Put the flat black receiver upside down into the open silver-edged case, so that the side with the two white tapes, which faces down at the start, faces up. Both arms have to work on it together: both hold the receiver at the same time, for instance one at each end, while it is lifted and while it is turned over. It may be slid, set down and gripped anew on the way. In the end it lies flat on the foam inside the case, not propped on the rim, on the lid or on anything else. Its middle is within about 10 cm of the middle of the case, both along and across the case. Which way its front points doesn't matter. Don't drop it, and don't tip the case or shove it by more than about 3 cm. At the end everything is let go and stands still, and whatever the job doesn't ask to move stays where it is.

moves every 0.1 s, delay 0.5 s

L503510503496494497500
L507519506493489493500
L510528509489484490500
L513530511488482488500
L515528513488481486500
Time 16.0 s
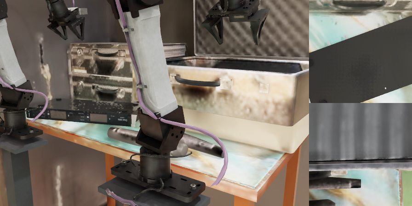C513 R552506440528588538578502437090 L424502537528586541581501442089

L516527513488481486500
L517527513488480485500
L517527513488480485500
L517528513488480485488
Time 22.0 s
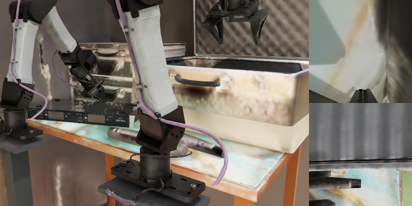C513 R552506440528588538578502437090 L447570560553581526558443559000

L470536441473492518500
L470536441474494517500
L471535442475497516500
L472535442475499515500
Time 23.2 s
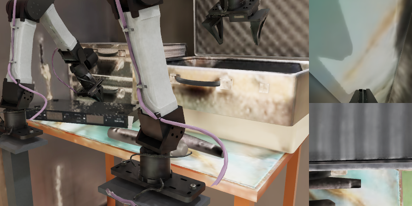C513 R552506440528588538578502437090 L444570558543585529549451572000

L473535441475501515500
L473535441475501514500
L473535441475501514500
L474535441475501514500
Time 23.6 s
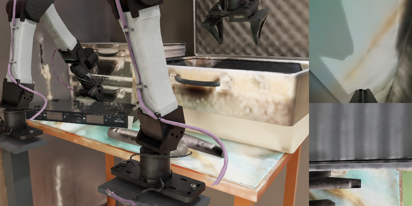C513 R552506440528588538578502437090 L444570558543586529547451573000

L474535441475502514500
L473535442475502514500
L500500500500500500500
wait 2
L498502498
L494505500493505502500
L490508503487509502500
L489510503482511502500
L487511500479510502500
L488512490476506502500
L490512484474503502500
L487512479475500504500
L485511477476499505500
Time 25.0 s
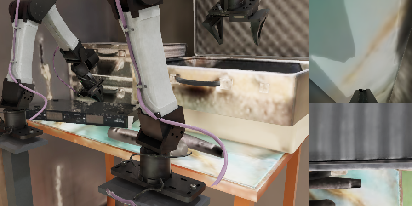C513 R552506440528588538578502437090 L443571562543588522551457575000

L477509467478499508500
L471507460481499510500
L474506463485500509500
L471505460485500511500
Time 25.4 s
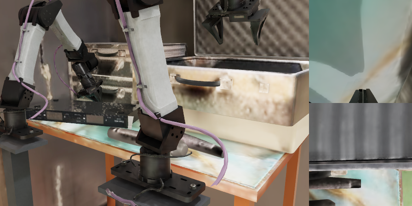C513 R552506440528588538578502437090 L441574564542590506554469579000

L464506450481500515500
L464505449478500516500
L466504448475500517500
L468502447473499516500
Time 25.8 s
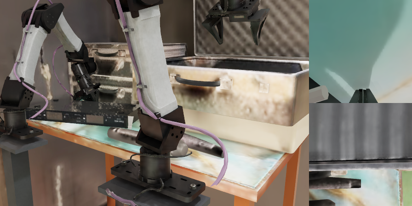C513 R552506440528588538578502437090 L437576560538592494553483583000

L469500447471499516500
L469500443470498515500
L467500440470497515500
L466500437472497514500
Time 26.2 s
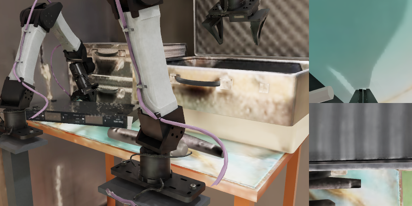C513 R552506440528588538578502437090 L434576557534594492553488584000

L466500436473498514500
L471499441476499512500
L476496447479500510500
L490493467487501504500
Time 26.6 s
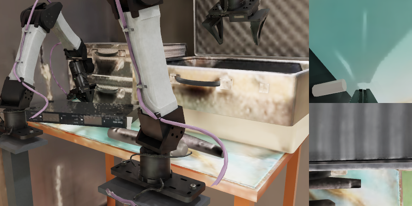C513 R552506440528588538578502437090 L431575554529595485552498585000

L501492484495501499500
L508491495501501494500
L513490504507501491500
L507478508509501490500
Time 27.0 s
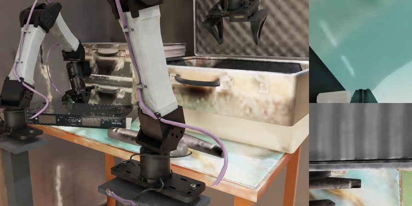C513 R552506440528588538578502437090 L426577548524594477549509587000

L500465509510501490500
L494455507508501492500
L488452505507501493500
L504464495505500496500
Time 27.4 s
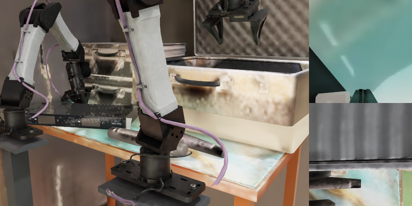C513 R552506440528588538578502437090 L427577548526594478549507587000

L522476485505499497500
L536486478504499498500
L544492476504498499500
L543494482504495499500
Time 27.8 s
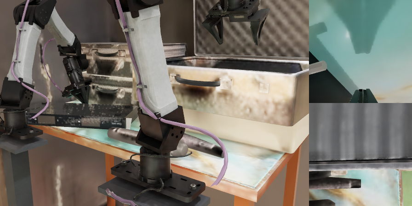C513 R552506440528588538578502437090 L428569552534593489550492586000

L527495490504494500500
L526495493504493500500
L529495492505493500500
L532495491506494501500
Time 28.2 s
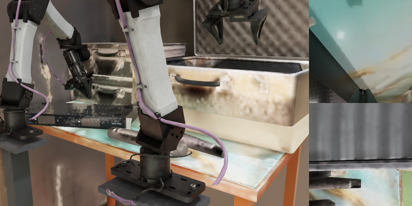C513 R552506440528588538578502437090 L436562549537593495551484584000

L538495488506495500500
L538495492507494500500
L526495496506493500500
L524497498505493501500
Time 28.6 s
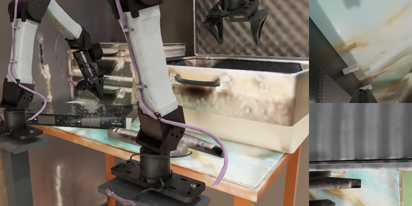C513 R552506440528588538578502437090 L446562546538593500549480585000

L521498499505493501500
L521499499504494501500
L518500500503496501500
L515501503503496501500
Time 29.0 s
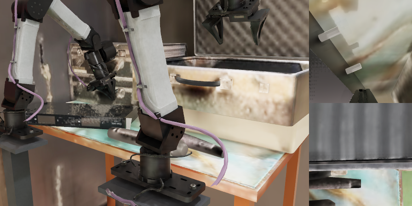C513 R552506440528588538578502437090 L459562541538592505548475584000

L512501504503496501500
L511500503503497501500
L511500502502498501500
L511500503502498501500
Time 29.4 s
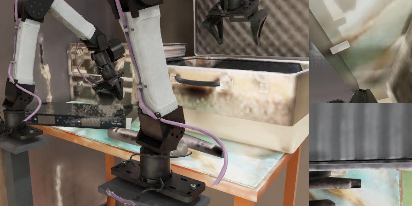C513 R552506440528588538578502437090 L467561540538592511545471584000

L510500503
L510501502
L508500501
L505500501
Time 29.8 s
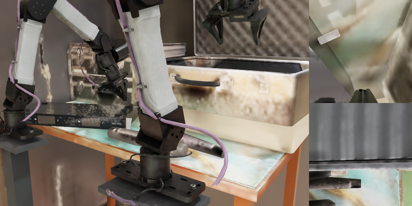C513 R552506440528588538578502437090 L471562540538591514544469584000

L502500501
hold
L501500502
hold
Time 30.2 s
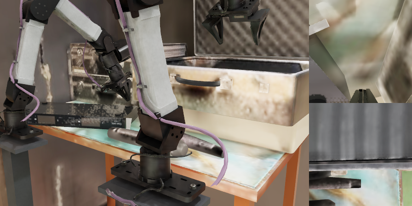C513 R552506440528588538578502437090 L474562540538591515543468584000

hold
hold
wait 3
L499501498
L498501498
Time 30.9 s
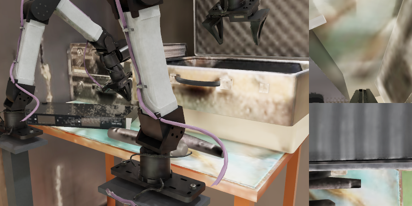C513 R552506440528588538578502437090 L474562540538591515543468584000

L498501498
L498501498
L499501499
R491501507501501501500 L504506503501501502500
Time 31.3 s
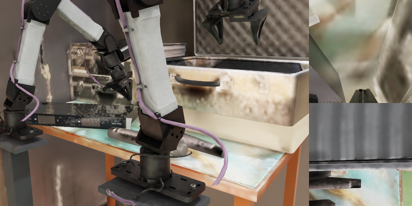C513 R552506440528588538578502437090 L475562541538591517542467584000

R482501515502501501500 L510511507503503503500
R473502521503502501500 L508520506502503503500
R471502521504503501500 L504525503502503502500
R500500500500500500500 L500500500500500500500
R500500500500500500500 L500500500
R503500498 L499499499
R494498504
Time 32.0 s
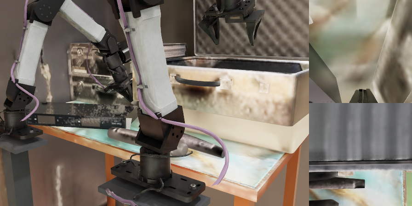C513 R547507445526589539579503439090 L476564541535592516544468584000

R496498503
R497498501
R497498501
R497498501 L498503504507503502500
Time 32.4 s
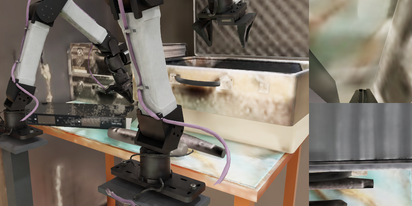C513 R546508446527589538578503438090 L477565541535592517544468584000

R497498501 L497507508513505504500
R497498501 L497513508514505504500
R498498501 L497518505512505504500
R499498500 L497522505508504502500
L498527505505502501500
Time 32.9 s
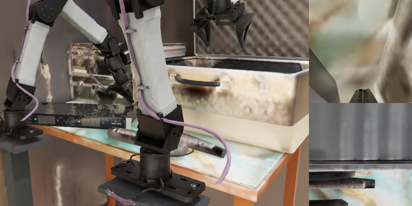C513 R545508446526589538579503439090 L477565542535592517544468584000

L494527498502502502500
L490524493501502503500
R494498504 L482517482498502506500
R488499507502501500500 L472516469494502509500
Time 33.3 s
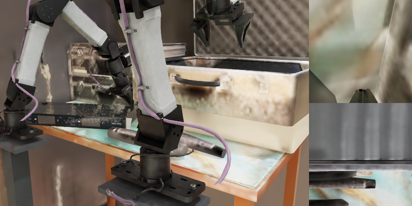C513 R545508447526589539579503439090 L476568543533591525548461579000

R486499508 L467517461491503511500
R485499508503503501500 L461518453486504513500
R484502509503505501500 L457519449482505514500
R481505512503505501500 L458519451479507513500
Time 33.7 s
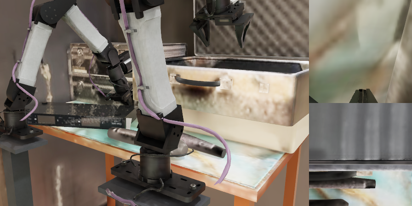C513 R544508447526589539580503439090 L476574544533590528548459578000

R479505512503505501500 L459518451475509512500
R480504512504506501500 L461516453472510511500
R480503511504507501500 L463514454471511510500
R479504510504508501500 L464512453470509511500
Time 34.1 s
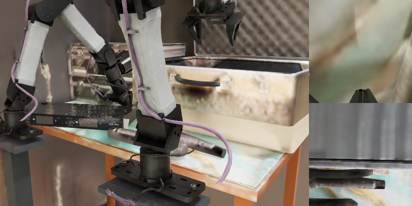C513 R538506451524588542581506441090 L473573540532591527548459578000

R478505510505508501500 L466510452470508511500
R478505509505508501500 L468510451469507512500
R478505509505508501500 L467509450469506513500
R478505509506508501500 L466509448471505514500
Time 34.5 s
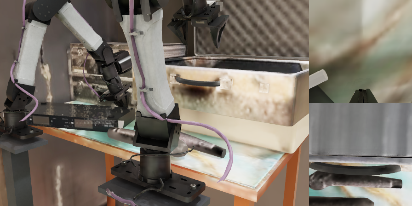C513 R528508455522587544581509442090 L470573534532594512553471579000

R478507509506508501500 L465507447473505515500
R478507508506508502500 L462507447476504517500
R478506508507508502500 L461506449477504518500
R477507508507508502500 L462506452480504517500
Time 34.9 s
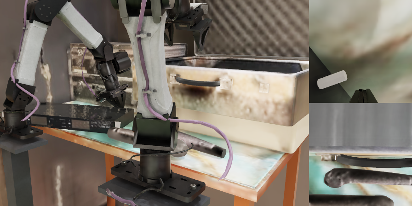C513 R519509458521586547580513441090 L467573530530595497557484580000

R476508507507508502500 L464505453481504517500
R477508507508509503500 L475504467487503512500
R478509507508509503500 L486503480493503507500
R478509506508509503500 L496503494500502500500
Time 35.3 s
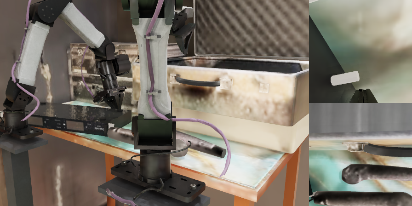C513 R509511460519584550579517441090 L464573524524596483560499580000

R478509506508508503500 L505502505506502495500
R478510505508508504500 L503491507508502493500
R479511504509508504500 L499480507510502492500
R479511503509507504500 L491465508509501492500
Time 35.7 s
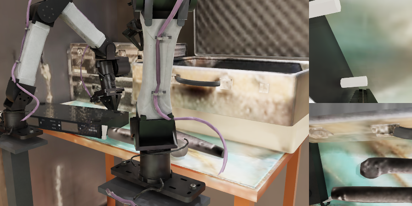C513 R498514462517582554577523441090 L461573519519596478561507579000

R479511503509507505500 L485456509508501493500
R488506505508507503500 L485467506505501496500
R487508504508507504500 L475479502502500500500
R485510503508507504500 L469485499501500502500
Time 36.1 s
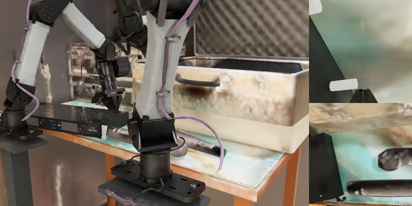C513 R488517462514580558575530441090 L462573521521596481561502579000

R482514501507506505500 L458486494501499504500
R483513501507506505500 L450487487501498505500
R488510502507506504500 L453491484500498505500
R489510502507505504500 L453495482499498506500
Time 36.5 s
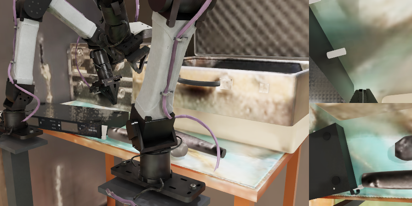C513 R480521462511578562572537441090 L461562524529595490561490578000

R490510502507505504500 L452497481499498506500
R490511501506505504500 L448498479499497506500
R495506502506505502500 L460498482499498505500
R495506502506505502500 L461498482499499505500
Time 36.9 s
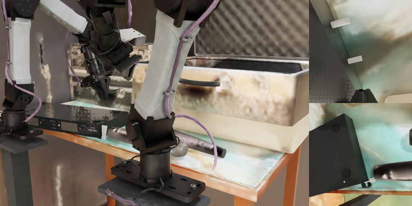C513 R472526461507575565569544442090 L450557523527596493559489580000

R495508501506504503500 L459500480498499505500
R493512499505504503500 L450501477497497506500
R496509500504504502500 L461500480498498506500
R495507500505504503500 L462501479498499506500
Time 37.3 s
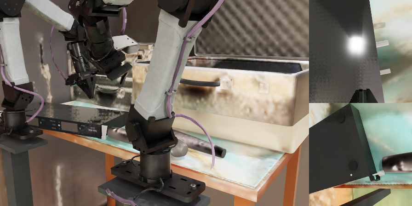C513 R467529460504574568566549443090 L439555520524597495556490582000

R494509500505504503500 L459503478497499506500
R493514498505503504500 L451503476497498506500
R491515497506503505500 L449502475498498507500
R490516497506503506500 L450503474498500507500
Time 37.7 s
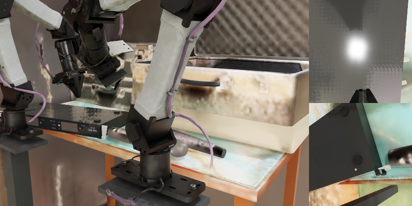C513 R464532459501572569563553444090 L428554517522598496552491585000

R491511498506504506500 L457505475497501506500
R492511498507504507500 L457506475496501506500
R492512497507504508500 L457506475496501506500
R494513497506504506500 L462506476496502505500
